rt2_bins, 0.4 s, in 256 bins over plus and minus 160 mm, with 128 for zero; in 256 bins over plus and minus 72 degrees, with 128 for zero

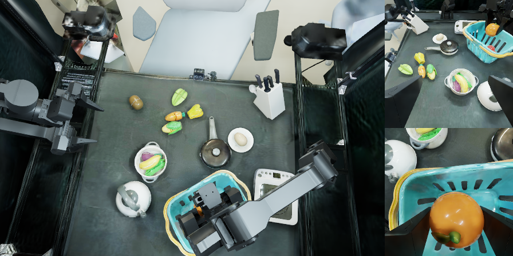R -203 -41 169, 20 34 -92, 50 -84 -21, 53. L -5 264 303, -2 -82 -58, -100 3 0, 86. Camera -202 -8 928, 31 1 -95, 5 -100 0

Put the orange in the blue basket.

0 128 128 69 126 126 127 115 128 128 128 128 128 128 0
